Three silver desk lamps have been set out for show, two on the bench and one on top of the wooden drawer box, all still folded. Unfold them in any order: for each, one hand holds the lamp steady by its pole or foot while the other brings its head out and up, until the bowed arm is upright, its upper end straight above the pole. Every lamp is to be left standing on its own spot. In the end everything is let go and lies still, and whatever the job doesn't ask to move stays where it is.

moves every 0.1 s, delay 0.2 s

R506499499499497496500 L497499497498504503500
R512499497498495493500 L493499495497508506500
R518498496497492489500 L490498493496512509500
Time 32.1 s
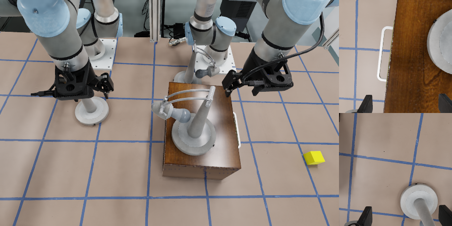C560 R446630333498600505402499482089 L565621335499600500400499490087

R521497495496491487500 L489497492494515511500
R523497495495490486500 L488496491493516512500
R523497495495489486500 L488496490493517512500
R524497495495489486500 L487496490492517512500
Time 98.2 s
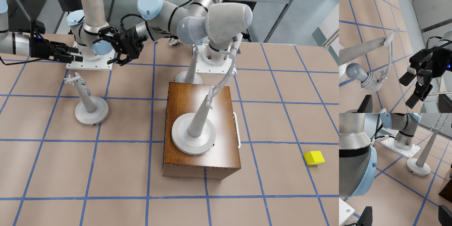C560 R417647399581548532549471418088 L438634388411543485454416529087

R478503498499507499500 L492515492482496487500
R478504498499508499500 L492515492481496487500
R479504498500508499500 L492514492482497488500
R479505498500509499500 L492515492481497488500
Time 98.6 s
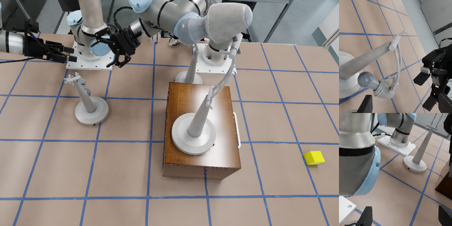C560 R411647399584548527545470416088 L436638387417550476445426539087

R478506497501509499500 L492515491480497488500
R480506497501509500500 L493515491481497489500
R480508497502510500500 L493516491481497489500
R480509496503511500500 L493517491480497489500
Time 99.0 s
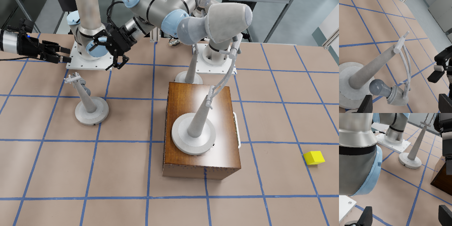C560 R406648399586547521538470413088 L434642385423554465436440548087

R481510496504511500500 L493516491481498490500
R481511496505512500500 L493517491481498490500
R481513495506513500500 L494519491481497490500
R482513495506514500500 L494520491481497490500
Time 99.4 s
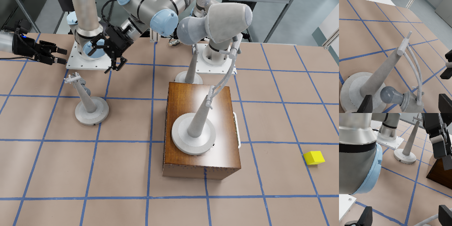C560 R402650398587547515530472409088 L433646383429554455430454555087

R483515494507515499500 L494521491481497491500
R483516494507515499500 L493521491481497492500
R484517494508516499500 L493521491481497493500
R486515495507513499500 L494518492484497495500
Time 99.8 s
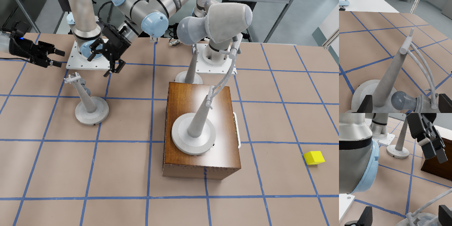C560 R397654397588546507519477405088 L431651381434551445426469560087

R488516495508514499500 L493518491484497496500
R489517494508514499500 L493518491485497498500
R489519494508514498500 L493519491484498499500
R490519494508514498500 L493518491485498499500
